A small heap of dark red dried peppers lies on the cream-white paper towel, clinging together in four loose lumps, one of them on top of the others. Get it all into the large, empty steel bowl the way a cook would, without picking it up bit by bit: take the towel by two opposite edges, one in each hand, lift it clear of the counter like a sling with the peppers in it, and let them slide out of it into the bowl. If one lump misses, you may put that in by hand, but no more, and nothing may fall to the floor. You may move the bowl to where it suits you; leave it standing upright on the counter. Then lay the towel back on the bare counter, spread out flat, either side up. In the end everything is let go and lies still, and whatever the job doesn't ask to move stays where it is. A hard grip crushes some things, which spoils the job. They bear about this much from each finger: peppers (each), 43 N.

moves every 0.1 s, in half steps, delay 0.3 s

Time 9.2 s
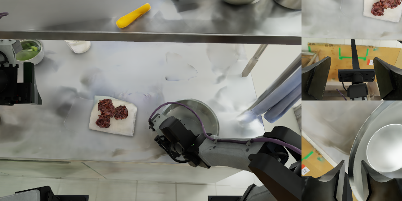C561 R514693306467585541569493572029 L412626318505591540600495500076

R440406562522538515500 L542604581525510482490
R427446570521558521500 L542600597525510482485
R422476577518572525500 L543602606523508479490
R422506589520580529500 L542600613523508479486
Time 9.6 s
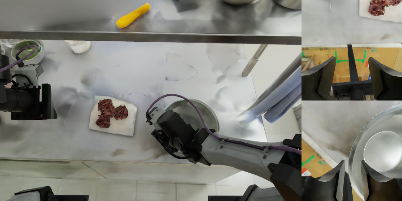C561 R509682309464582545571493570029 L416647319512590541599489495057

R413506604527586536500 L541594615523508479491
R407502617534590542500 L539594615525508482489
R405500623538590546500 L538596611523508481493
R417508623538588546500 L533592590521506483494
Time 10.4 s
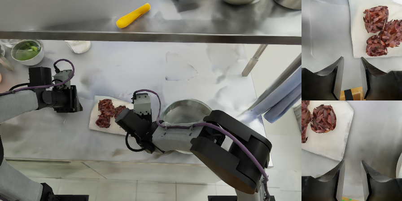C561 R484690329486570570599511509029 L424686344526584547597477488029

R493484549523524511500 L518506513509502493500
R498478540519516507500 L518504503503502492500
R496478538519512505500 L518506499501502494500
R499480536518510503500 L517506494499504494500
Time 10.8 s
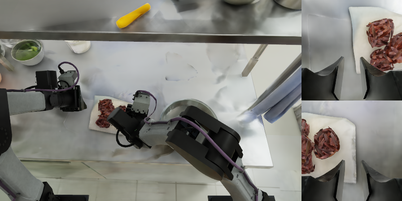C561 R479695336496565576597522487029 L425692350528581552596476486029

R499480536518510501500 L517508494499504494500
R499484530514508500500 L513508492497502493500
R501490520510506500500 L509506493
R504496511505504497500 L505502497
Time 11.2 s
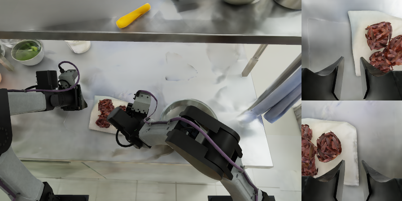C561 R479694338496562578596525485029 L425691351528579554596476485029

R505500505
hold
R504502499
R505504497
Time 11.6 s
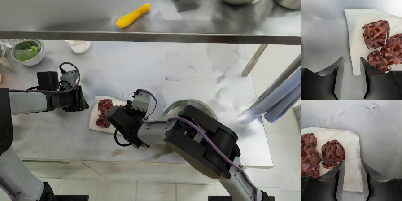C561 R478692341498558581595526483029 L427692350531579553595473485029

R505504497
R503504496
R503504496
R505504497
R505504497
R505504497
R502502498
hold
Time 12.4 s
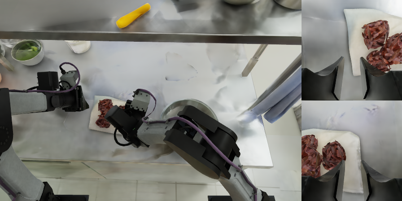C561 R478692341499558582595526483029 L427692350531579553595473485029

hold
hold
hold
R504518503
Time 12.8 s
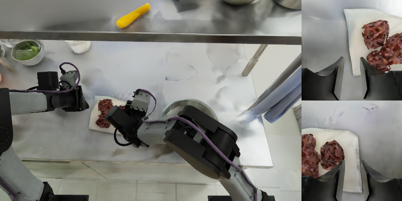C561 R478693341500558581595525483029 L427692350531579553595473485029

R508538503
R502562512
R491574519502498502500
R483562518503496505500
R473534516505496509500
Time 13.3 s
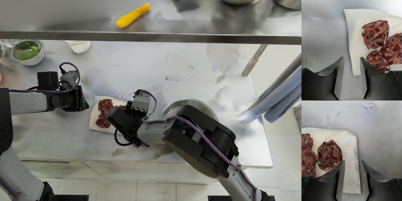C561 R479696341501559581595524482029 L427692350531579553595473485029

R472508514506496513500
R474504512506496511500
R483508506505496509500
R485508506503496507500
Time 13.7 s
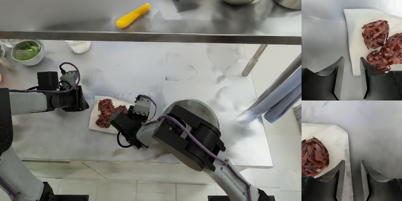C561 R480706342502560580596521481029 L427692350531579553595473485029

R488508502501496506500
R490508500501498506500
R492508501501498504493
R492508499501498504493
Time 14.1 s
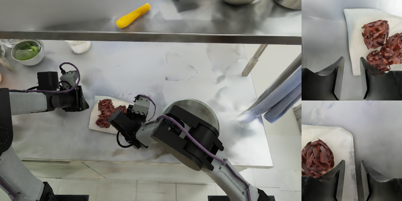C561 R479707343501558581596523482029 L427692350531579553595473485029

R492508499499498504495
R494508499
R496508497
R496508497
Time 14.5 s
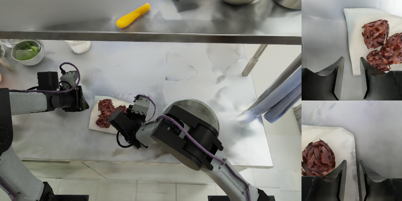C561 R478707344500558582595524482023 L427692350531579553595473485029

R499508496498498502493
R501508494498498500493
R501506494498498500495
R501506494
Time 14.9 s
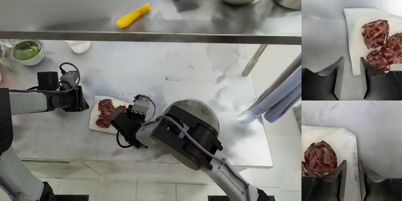C561 R477707344499557582595526483022 L427692350531579553595473485029

R501506494
R501506494
R501506494498498500493
R503506496498498500493
R503504496498500500495
R501504496
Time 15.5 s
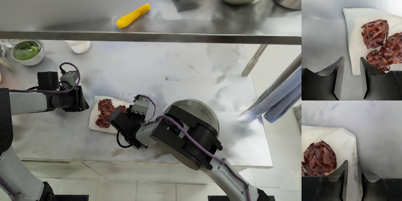C561 R477707344499557582595526483017 L427692350531579553595473485029

R503504496
R503504496
R501504496498500498488
R503504496498500498488
R503502496498500500491
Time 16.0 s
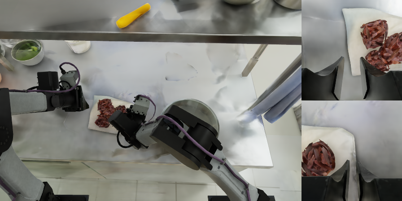C561 R477707344499557582595526483012 L427692350531579553595473485029

R502502498498500500491
R503502496498500498491
R500496498
R498488498
R498478498
R496466499
R496458501
R493452503
R495452503
R493454505
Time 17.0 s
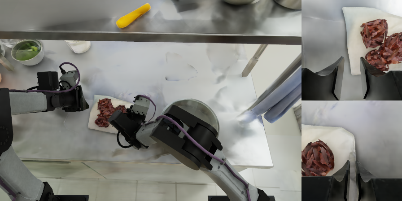C561 R477707344499557582595526483009 L427692350531579553595473485029

R493454505
R493454507
R493454507
R493454507
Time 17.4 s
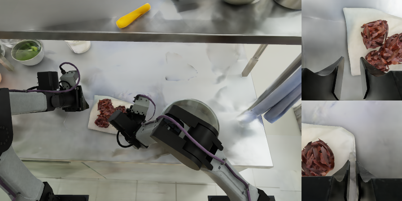C561 R477707343499559581595525483009 L427692350531579553595473485029

R493456509
R490458513507502505492
R487462516509504507492
R485468516511504508492
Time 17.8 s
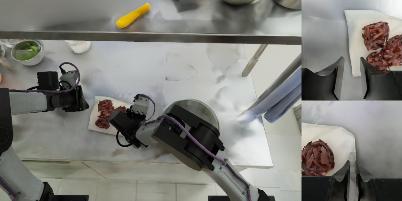C561 R478707342499561579596522483009 L427692350531579553595473485029

R487474516511502508492
R490480515509502507492
R490484513509502505492
R492486511507502505492
